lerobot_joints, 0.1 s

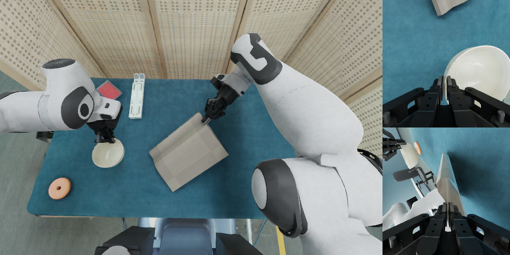R joints 5 54 -4 -67 43 68 -73, 555 -55 168, -69 58 -42, 2 -57 -82, 3. L joints 8 9 -1 -129 2 122 48, 460 318 141, -28 -2 -96, -96 -6 28, 6. Camera 285 -9 759, 37 2 -93, 7 -100 1
{"right_j1.pos": 4.9, "right_j2.pos": 53.6, "right_j3.pos": -4.4, "right_j4.pos": -67.3, "right_j5.pos": 43.4, "right_j6.pos": 67.7, "right_j7.pos": -73.2, "right_grip.pos": 3, "left_j1.pos": 8.4, "left_j2.pos": 9.5, "left_j3.pos": -0.5, "left_j4.pos": -129.0, "left_j5.pos": 1.6, "left_j6.pos": 122.5, "left_j7.pos": 48.4, "left_grip.pos": 7}

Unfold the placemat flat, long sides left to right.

{"right_j1.pos": 3.8, "right_j2.pos": 54.5, "right_j3.pos": -4.9, "right_j4.pos": -63.2, "right_j5.pos": 42.9, "right_j6.pos": 59.9, "right_j7.pos": -59.5, "right_grip.pos": 0, "left_j1.pos": 8.4, "left_j2.pos": 9.5, "left_j3.pos": -0.5, "left_j4.pos": -129.0, "left_j5.pos": 1.6, "left_j6.pos": 122.5, "left_j7.pos": 48.4, "left_grip.pos": 0}
